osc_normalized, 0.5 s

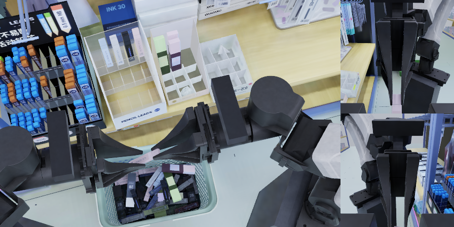R 120 -11 163, -4 100 -7, 100 4 -1, 11. L 119 28 147, 3 -99 -12, -100 -3 2, 21. Camera -51 0 775, 36 -6 -93, -17 -98 0

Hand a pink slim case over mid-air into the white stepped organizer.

[0.012, -0.021, 0.003, -0.038, 0.009, -0.045, 1.00, -0.004, 0.240, -0.074, 0.076, 0.043, 0.128, 0.41]
